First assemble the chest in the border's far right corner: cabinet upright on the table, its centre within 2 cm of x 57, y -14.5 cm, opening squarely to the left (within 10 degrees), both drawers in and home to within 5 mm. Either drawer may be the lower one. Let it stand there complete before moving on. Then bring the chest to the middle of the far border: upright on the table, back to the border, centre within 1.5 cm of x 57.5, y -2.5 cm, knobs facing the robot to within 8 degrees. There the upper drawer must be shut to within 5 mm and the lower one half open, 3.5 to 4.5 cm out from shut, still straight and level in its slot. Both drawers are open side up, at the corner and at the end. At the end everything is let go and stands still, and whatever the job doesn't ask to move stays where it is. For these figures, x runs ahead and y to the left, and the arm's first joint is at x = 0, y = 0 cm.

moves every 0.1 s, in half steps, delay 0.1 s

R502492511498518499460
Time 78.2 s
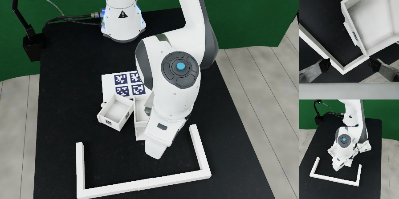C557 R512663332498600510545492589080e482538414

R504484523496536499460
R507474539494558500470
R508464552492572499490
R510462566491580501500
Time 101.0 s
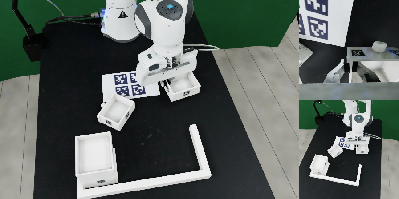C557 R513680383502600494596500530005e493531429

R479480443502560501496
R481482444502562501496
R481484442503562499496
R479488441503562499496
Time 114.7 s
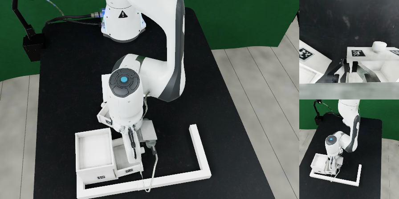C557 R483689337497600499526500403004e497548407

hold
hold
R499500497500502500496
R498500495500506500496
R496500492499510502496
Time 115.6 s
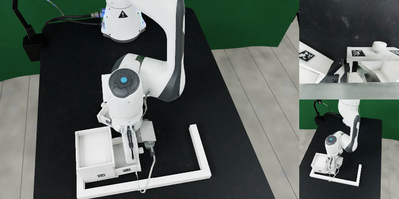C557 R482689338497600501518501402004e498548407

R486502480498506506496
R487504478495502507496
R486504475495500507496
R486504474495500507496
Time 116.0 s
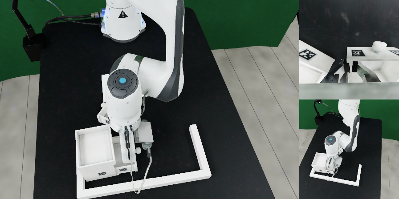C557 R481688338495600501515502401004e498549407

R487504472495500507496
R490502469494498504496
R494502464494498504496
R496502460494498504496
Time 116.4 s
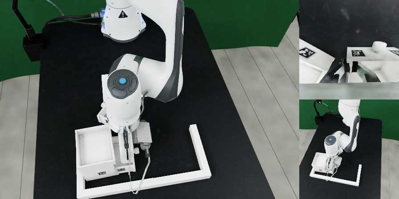C557 R480689338494600501515502401004e499549407

R496502458494498504496
R500502460495498502496
R502502460495498502496
R501502462495498502496
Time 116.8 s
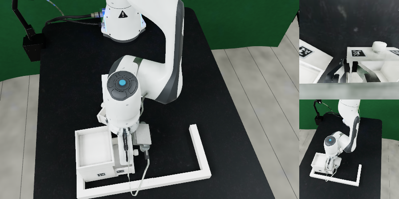C557 R479689337494600501515502401005e499550406

R500502466495498502496
R499502468495498502496
R499500470495498502496
R500500470495498502496
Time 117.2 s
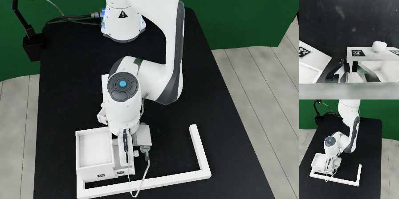C557 R480689336494600501515502401005e499550406

R500502472
R501502481
R500502489
hold
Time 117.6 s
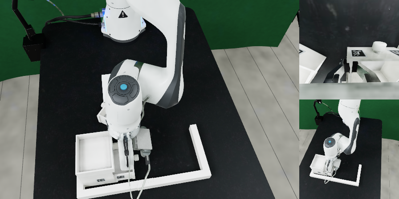C557 R480689332493600499515500401005e500551405

hold
hold
hold
hold
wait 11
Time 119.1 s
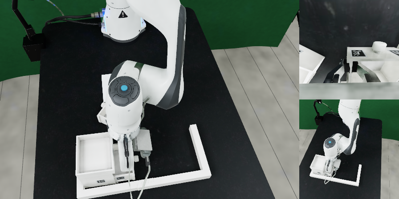C557 R480689332492600499515500401005e500552405

hold
hold
hold
R499498502500500500536
R499498502500500500536
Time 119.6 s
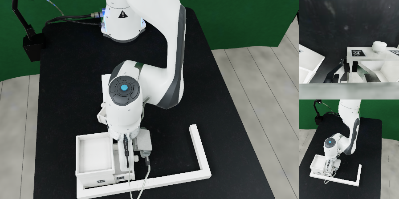C557 R479689332492600499515500401013e500552405

R501498503500500500526
R502498501500500500506
hold
hold
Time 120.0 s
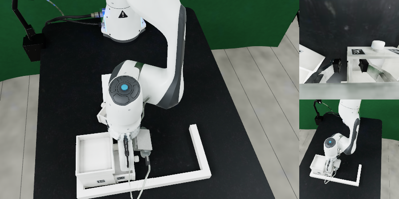C557 R480689332492600499516500401039e500551406

hold
R497476501
R497456501
R508438496
R518428496501500503500
R542446486503502510500
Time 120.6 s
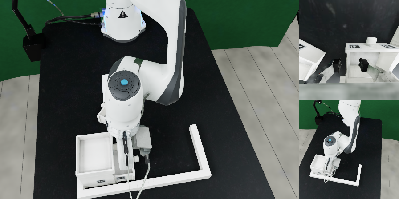C557 R479682331491599496516498401039e501549409

R558466475503504516500
R572488467502506522500
R576500456501506526500
R564520449501504530500
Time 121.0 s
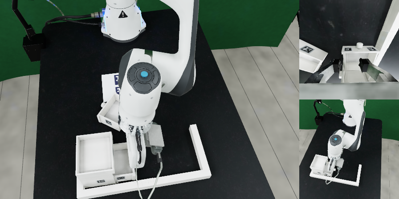C557 R489676329484599495515498401039e507547414

R550536446500504534500
R525558456500504534500
R504574465500502534500
R493584474501502532500
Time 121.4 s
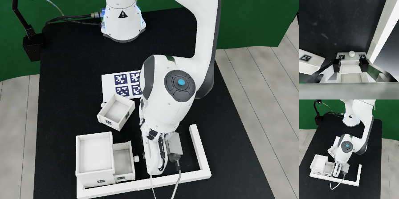C557 R497680325472596494514498401039e517554414

R488588476501502532500
R478570475501500526500
R467552473501500520500
R459532474500500513500
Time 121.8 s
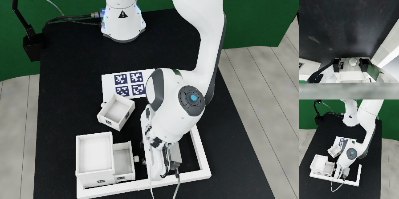C557 R494689324461592495513500401039e523563412

R454520474501500509500
R452514475500498506500
R450514475500496504500
R447516476501492503500
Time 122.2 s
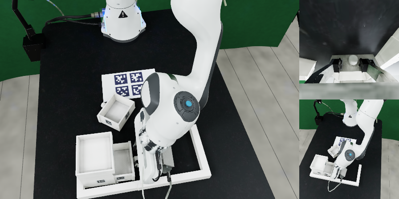C557 R488689323459591494511499401039e524566411

R448518480501490503500
R457520484504490501500
R464520489504492501500
R470520489504492501500
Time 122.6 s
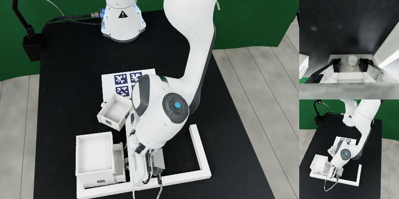C557 R482689321458591494513499401039e522566409

R474520490504492501500
R478520492504492501500
R476520491502492501500
R476520489502494501500
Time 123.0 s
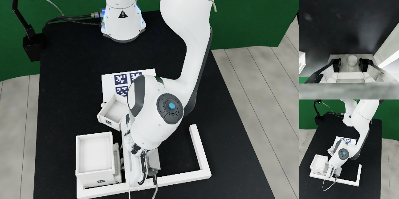C557 R479689321458591493513499401039e521566408

R476520489504494501500
R482520491504494501500
R486520491504494501500
R490520492504494501500
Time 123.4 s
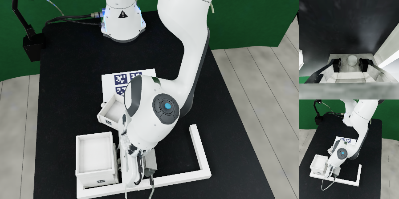C557 R477689321458591493513499401039e520566407

R493520491504492501500
R493520491504492501500
R493520491504494501500
R493520491
R495516492
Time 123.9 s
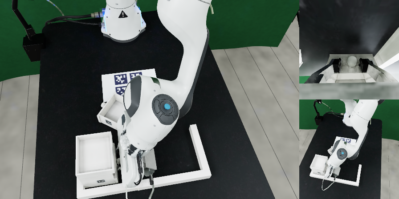C557 R477690321458590494515500401039e520567406

R495512490
R496506492
R496500494
R496498499
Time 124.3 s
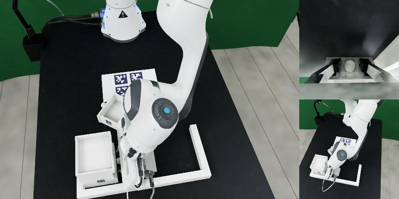C557 R477692320458590494516501401039e520568405

R496496500
R496496500
R518486504501500492500
R538476508502500484500
R554452510505490476500
R567428514507480470500
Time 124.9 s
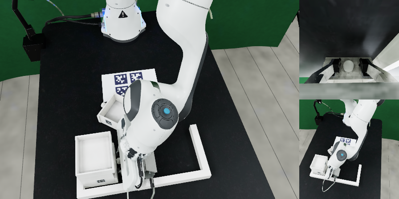C557 R478691319459591493518501402039e518566406

R562408517506466472500
R548396525507456477500
R536394530507450481500
R527398536506446485500
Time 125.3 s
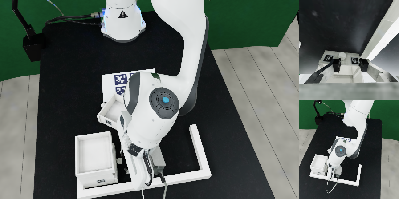C557 R483679316468594488536501407039e513557408

R521402540507444488500
R521408542507444488500
R515416551507444488500
R513424556507442488500
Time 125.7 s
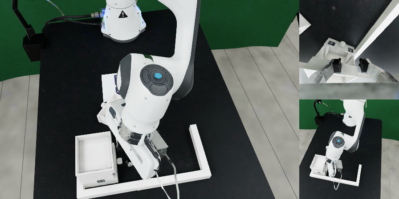C557 R482667316474595483561502420039e504546414

R509438567507442488500
R506448575507442488500
R500462585507442488500
R495470594508442490500
